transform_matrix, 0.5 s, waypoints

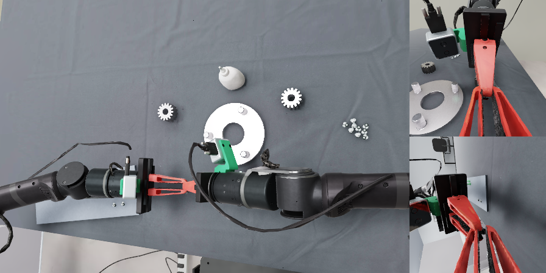R 250 65 108, 0 93 -37, 0 -37 -93, 8. L 251 83 107, 0 -99 -14, -100 0 1, 10. Camera 298 -197 703, 8 36 -93, 3 -93 -36
right matrix: 1.000 -0.001 0.003 0.250 -0.003 -0.367 0.930 0.065 0.000 -0.930 -0.367 0.108; gripper: 0.008
left matrix: 0.006 -1.000 -0.003 0.251 -0.142 0.002 -0.990 0.083 0.990 0.007 -0.142 0.107; gripper: 0.010

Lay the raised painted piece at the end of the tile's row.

right matrix: 1.000 0.002 -0.004 0.249 0.004 -0.370 0.929 0.065 0.001 -0.929 -0.370 0.107; gripper: 0.018
left matrix: 0.006 -1.000 0.000 0.252 -0.147 -0.001 -0.989 0.084 0.989 0.006 -0.147 0.106; gripper: 0.000
